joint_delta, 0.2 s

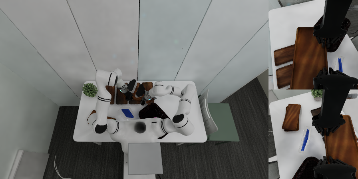R joints 61 90 -116 -117 -108 -94 198, 259 -26 227, 11 32 -94, 94 -34 0, 6. L joints -129 -77 56 -90 138 48 -50, 288 59 229, -11 -32 -94, -94 33 0, 6. Camera -186 23 1305, 46 1 -89, -1 -100 -2

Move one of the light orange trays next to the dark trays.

R500500500500501500500494 L502500501504503504503512
